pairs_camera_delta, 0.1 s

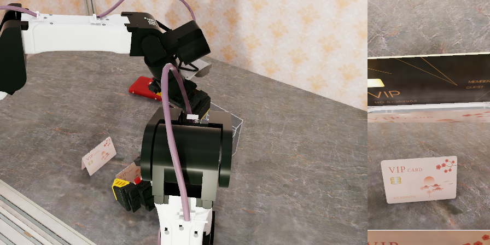R -102 103 767, -72 -29 62, 68 -49 55, 85. L 1 -46 876, 28 46 84, 73 46 -50, 92. Camera 652, 0 -74 -68

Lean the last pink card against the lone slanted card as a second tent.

R: position x=+0 y=+0 z=+0 rotation rx=+0.1 ry=+0.0 rz=+0.0 grip=-3 | L: position x=+1 y=-1 z=+3 rotation rx=-0.1 ry=+0.1 rz=-0.6 grip=+1
